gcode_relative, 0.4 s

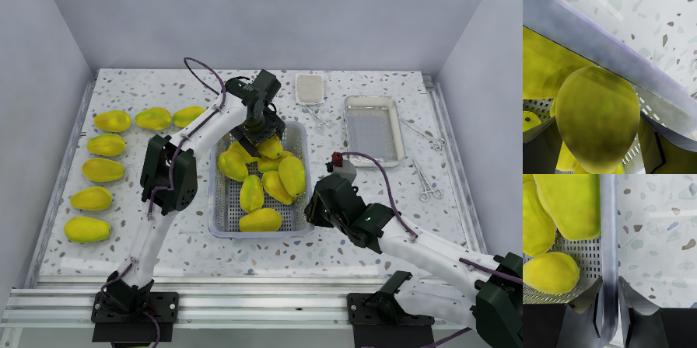R 221 -119 96, 65 26 -71, 2 -94 -33, 14. L 423 -10 87, 27 -12 -95, 62 -73 27, 69. Camera -159 7 962, 49 0 -87, 1 -100 0

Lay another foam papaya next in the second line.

T1 G91 G1 X0.0 Y0.0 Z0.0 A-0.1 B-0.1 C-0.1 S0.0
T2 G91 G1 X-4.9 Y19.0 Z48.2 A0.3 B0.3 C2.4 S35.6
